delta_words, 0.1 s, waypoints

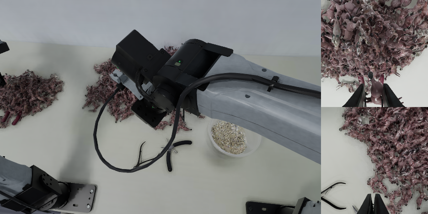R -48 409 180, -29 93 23, 60 -1 80, 5. L -520 429 286, 0 100 -3, 97 0 -26, 19. Camera 548, -4 91 40, 100 5 0

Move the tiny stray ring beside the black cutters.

R left 50 down 80 near 20 tipnear 1 ccw 4 tipright 1 close 5 L left 15 down 50 away 15 tipaway 1 cw 3 close 6
